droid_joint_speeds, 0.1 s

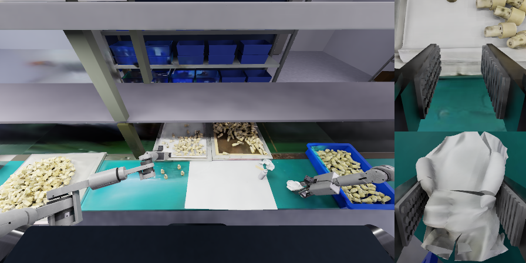R joints -113 24 65 -103 82 25 -30, 340 -553 64, 22 21 -95, 72 -69 1, 49. L joints 58 93 -38 -83 2 75 -73, 544 209 87, 58 -1 -82, -2 -100 0, 32. Torso joints 190. Base. Camera 59 1 818, 69 0 -73, 0 -100 0

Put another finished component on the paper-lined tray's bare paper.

[0.04, 0.09, -0.05, 0.00, -0.67, -0.08, 1.05, 0.44, 0.32, 0.12, 0.04, -0.33, 0.34, 0.23, -0.02, 0.59, 0.000, 0.000, 0.000, 0.00]
